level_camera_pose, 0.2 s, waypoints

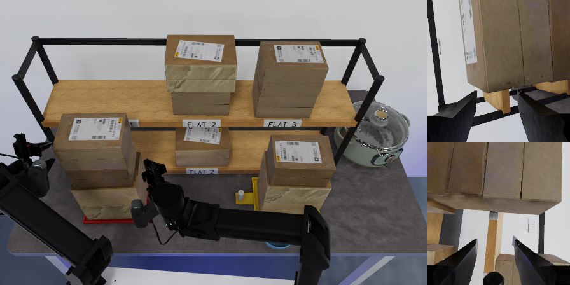R -155 762 498, -49 14 86, -8 -99 12, 42. L -394 696 495, 26 41 87, -6 91 -41, 45. Camera 1084, 2 79 61, 100 -2 0
R461690375451514586492401512042 L401674374526541587494591459045

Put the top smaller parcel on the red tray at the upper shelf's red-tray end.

R459686373451508587497400507041 L399676376532537587496593462046
